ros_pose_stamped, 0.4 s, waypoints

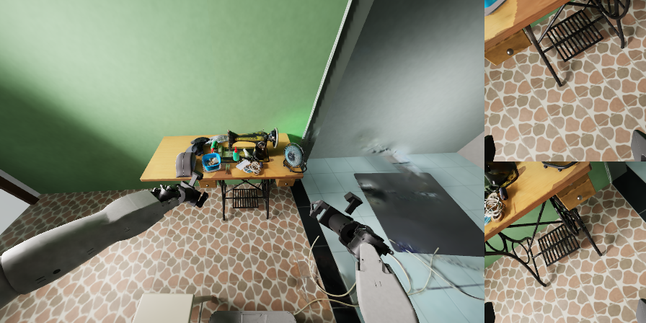R 446 -248 242, 79 0 -61, -32 -85 -42, 89. L 575 266 163, 59 -25 -77, -48 -87 -9, 89. Base. Camera 156 61 788, 71 0 -70, 0 -100 0
right_pose: {position: {x: 0.4463, y: -0.2476, z: 0.2417}, orientation: {x: -0.862, y: 0.245, z: -0.426, w: 0.122}}
right_gripper: {position: 0.0892}
left_pose: {position: {x: 0.5750, y: 0.2661, z: 0.1626}, orientation: {x: 0.906, y: -0.251, z: 0.339, w: 0.043}}
left_gripper: {position: 0.0890}
base: {forward: 0.0000, left: 0.0000, turn_left: 0.000}

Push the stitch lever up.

left_pose: {position: {x: 0.5902, y: 0.2791, z: 0.1793}, orientation: {x: 0.920, y: -0.197, z: 0.332, w: 0.071}}
base: {forward: 0.0013, left: 0.0000, turn_left: 0.000}
